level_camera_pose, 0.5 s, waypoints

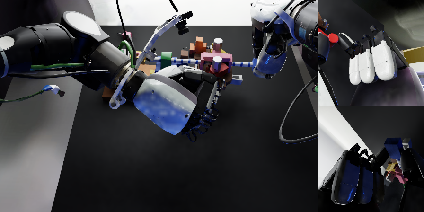R 178 369 344, -46 88 10, -12 5 -99, 20, tips 40 94 67, 43 48 72, 23 74 4, 38 72 -10, 49 71 -26. L 79 372 296, 52 70 49, 56 15 -82, 13, tips 35 -91 72, 34 -51 73, 17 -76 7, 31 -76 -4, 42 -80 -24. Camera 463, -2 83 56, 100 3 0
R545592336454588510488505401020t500500500i500500500m500500500r500500500l500500500 L520593324552570549556515418013t500500500i500500500m500500500r500500500l500500500

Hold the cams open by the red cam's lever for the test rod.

R543592336452587510489505401000 L520593324552570549556515418000
